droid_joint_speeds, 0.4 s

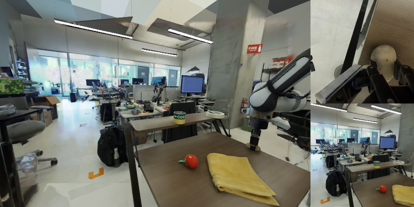R joints -19 58 -2 -87 2 146 -41, 642 -239 17, 0 0 -100, -34 94 0, 29. Camera 364 476 340, 90 -40 -18, -40 -92 3

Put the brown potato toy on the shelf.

[0.01, -0.07, 0.00, -0.04, 0.00, -0.03, 0.01, 1.00]
